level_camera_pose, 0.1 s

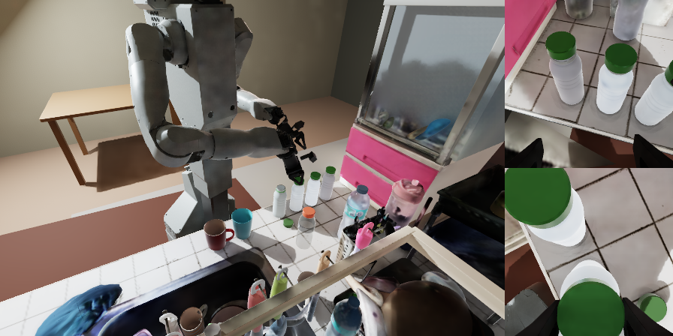R 206 654 864, 42 91 1, 3 0 -100, 44. L 231 598 1032, 55 57 -61, -74 0 -67, 66. Base. Camera 822, 0 56 83, 100 0 0
R551664466542591501503500400044 L558649508555557439426500433066 B500500500

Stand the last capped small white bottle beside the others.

R551664466543591501503500400003 L558649508555557440426501433067
